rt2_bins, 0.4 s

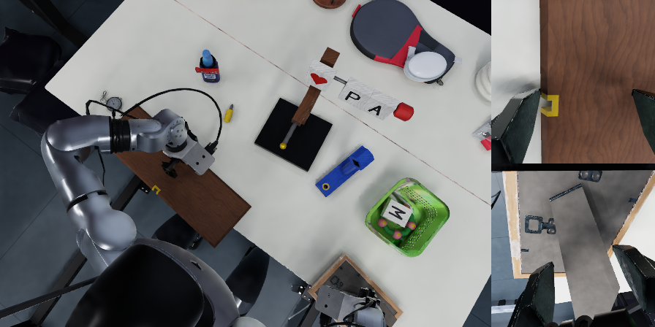R 174 -325 65, 16 -26 -95, 95 32 7, 54. L 197 184 19, -18 -16 -97, -98 2 18, 70. Camera 137 -44 833, 18 13 -98, 59 -81 0

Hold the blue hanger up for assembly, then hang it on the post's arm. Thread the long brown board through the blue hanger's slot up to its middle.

0 141 157 148 144 122 118 82 116 137 151 122 115 120 37
